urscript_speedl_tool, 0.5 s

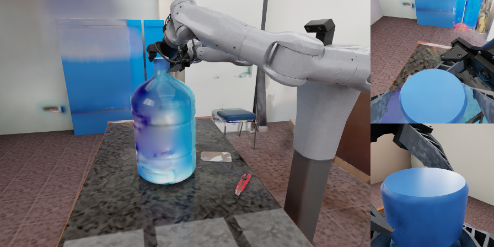R -89 123 934, -53 25 -81, -83 0 55, 54. L -89 89 927, -39 53 76, 89 0 46, 83. Camera 571, 0 34 94, 100 0 0

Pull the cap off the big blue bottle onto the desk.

speedl(in_tool([0.000, 0.000, 0.000, 0.00, 0.00, 0.00]), a=5) # right
rq_move(198) # right
speedl(in_tool([0.000, -0.001, 0.000, 0.00, 0.00, 0.00]), a=5) # left
rq_move(171) # left
